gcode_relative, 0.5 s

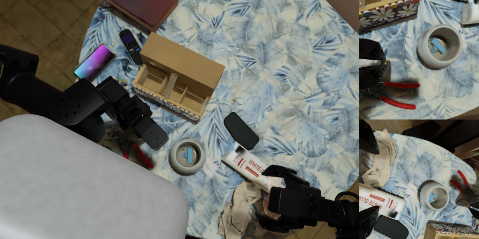R 279 -225 183, -21 36 -91, 87 50 0, 92. L 208 112 96, -1 -22 -97, -100 6 0, 7. Camera 187 -37 917, 13 12 -98, 67 -74 0

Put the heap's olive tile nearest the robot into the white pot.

T1 G91 G1 X0.0 Y0.0 Z0.0 A0.0 B0.0 C0.0 S91.9
T2 G91 G1 X17.0 Y-69.3 Z9.8 A0.4 B0.0 C-5.6 S0.0
